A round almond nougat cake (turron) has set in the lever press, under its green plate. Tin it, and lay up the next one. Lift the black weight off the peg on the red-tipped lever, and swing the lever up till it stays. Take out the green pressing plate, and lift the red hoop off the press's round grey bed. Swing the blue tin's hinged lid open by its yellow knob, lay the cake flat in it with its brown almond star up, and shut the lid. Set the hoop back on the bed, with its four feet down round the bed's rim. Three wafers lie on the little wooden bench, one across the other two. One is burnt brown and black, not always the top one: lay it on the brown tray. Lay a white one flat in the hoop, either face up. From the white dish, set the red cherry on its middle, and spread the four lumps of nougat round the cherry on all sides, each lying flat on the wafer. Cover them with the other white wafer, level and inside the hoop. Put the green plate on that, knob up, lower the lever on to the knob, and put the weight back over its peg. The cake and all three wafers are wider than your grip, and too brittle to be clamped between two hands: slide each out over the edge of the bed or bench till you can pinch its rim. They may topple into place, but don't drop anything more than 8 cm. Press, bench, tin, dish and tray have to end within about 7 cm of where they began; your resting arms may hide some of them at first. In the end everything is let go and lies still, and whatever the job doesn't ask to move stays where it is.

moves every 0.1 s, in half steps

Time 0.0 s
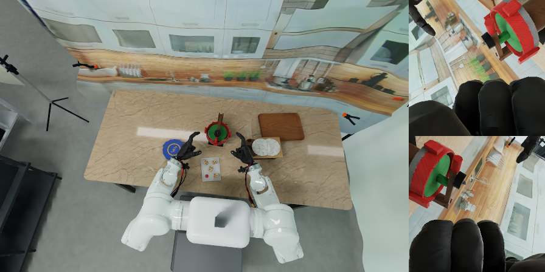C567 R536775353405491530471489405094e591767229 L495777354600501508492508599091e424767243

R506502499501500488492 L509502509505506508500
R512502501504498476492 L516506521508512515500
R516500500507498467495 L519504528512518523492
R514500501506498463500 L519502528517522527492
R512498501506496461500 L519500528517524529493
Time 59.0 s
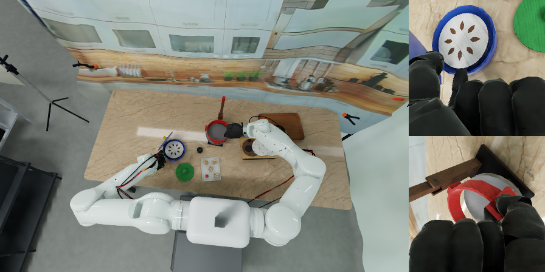C567 R539798383501597525597505474005e610722304 L437809354554535577478594473021e386721268

R494514505 L498496498
R494512505 L498498498502502500500
R496508502
R498504500
hold
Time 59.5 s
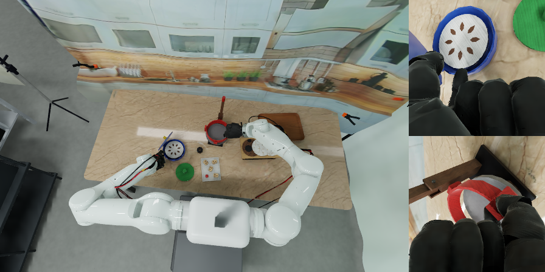C567 R539800384501597525597505474005e608723305 L437809353554534577478594473021e386719268

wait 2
R498508498498498502498
R500514498
R502514500
R500512500
R498512500
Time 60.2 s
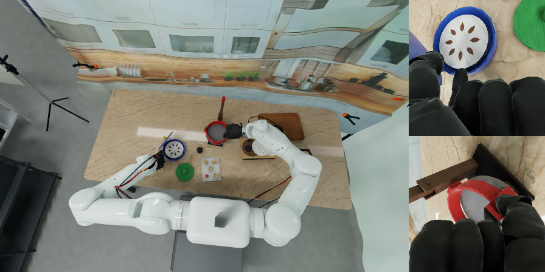C567 R538803384500597525597506475005e607724305 L437808354555534577478594474021e386719268

R500514498
R500514498
R500514500
R500508500
hold
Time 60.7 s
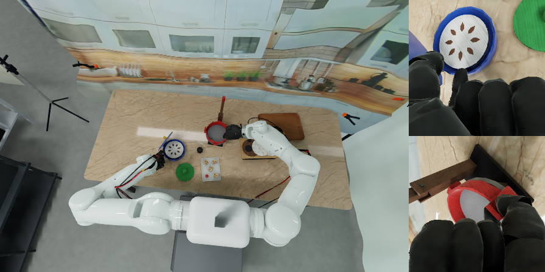C567 R538805384500597525597506475005e606725306 L437808354555534577478594474021e386717268

hold
hold
R500502498500500500524 L495488492504508500500
R500502498500500500524 L492476485510516501500
R500502498500500500513 L484478475515524507500
L485484467515530507500
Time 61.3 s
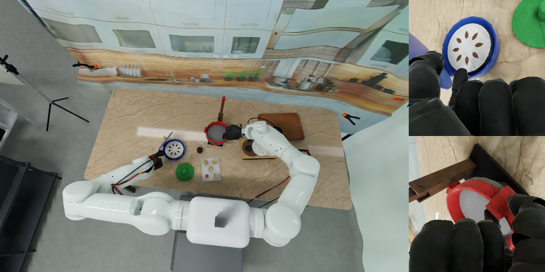C567 R538805384500597524597506475023e606725306 L437803353562527574477596485021e385705272

R502474500 L482486464515532507500
R502448500 L479482468517532508500
R503444506496512500506 L479480474517530508500
R503456506490524501506 L480478478517530506500
R504472500484528502506 L479474490518530504500
